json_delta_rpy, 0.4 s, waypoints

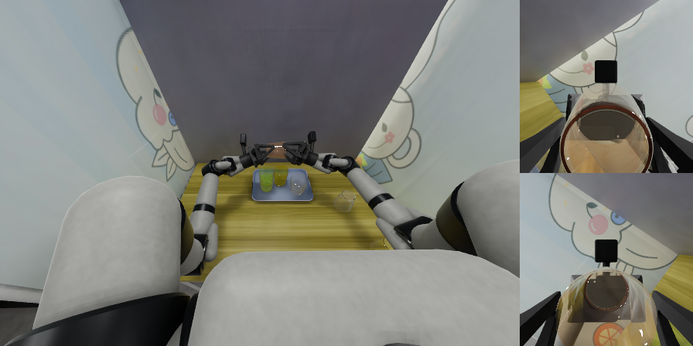R 581 -38 239, 33 92 22, 57 -1 -82, 71. L 576 15 236, 32 -92 22, -56 0 83, 63. Base. Camera 67 57 626, 70 1 -72, -1 -100 -2

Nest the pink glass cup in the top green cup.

{"right": {"position": {"x": -4.2, "y": 5.4, "z": -2.7}, "rotation": {"roll": 0.1, "pitch": 0.2, "yaw": 0.9}, "grip": 0.34}, "left": {"position": {"x": 0.4, "y": 0.2, "z": -0.6}, "rotation": {"roll": 0.2, "pitch": 0.1, "yaw": 0.1}, "grip": 0.88}}
